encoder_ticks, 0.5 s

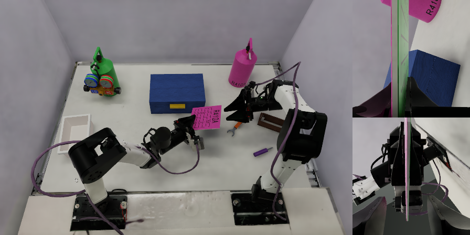R joints -11 104 78 -73 -69 8, 299 -198 198, 11 94 -33, -34 -28 -90, 40. L joints -56 102 37 64 0 63, 300 -64 155, 57 -82 -2, -39 -25 -89, 3. Camera -173 20 939, 52 -1 -85, -2 -100 0
1924,3232,2932,1222,1258,2139,40,1409,3206,2465,2771,2053,2764,3

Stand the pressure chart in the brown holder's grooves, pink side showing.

1924,3236,2937,1200,1252,2131,40,1409,3206,2466,2771,2053,2764,0
